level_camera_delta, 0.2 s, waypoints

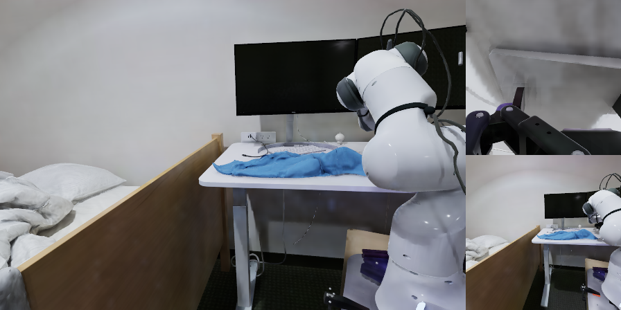R 813 290 1094, 48 85 23, -62 14 77, 88. Camera 300, -1 24 97, 100 5 0

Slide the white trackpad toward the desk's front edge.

R510498472499486501500
